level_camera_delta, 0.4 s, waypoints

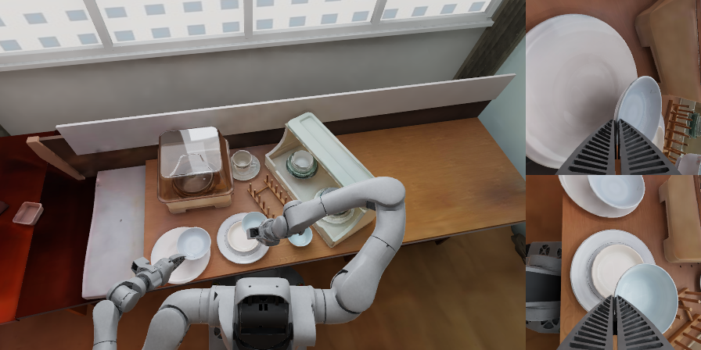R 12 1250 511, -29 92 27, -14 -31 94, 2. L -306 1320 440, 36 70 62, 34 -72 61, 3. Camera 1414, 2 84 55, 100 -3 0

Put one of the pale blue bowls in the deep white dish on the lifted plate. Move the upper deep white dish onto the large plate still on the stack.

R458561494497488500498 L450532467499480499497
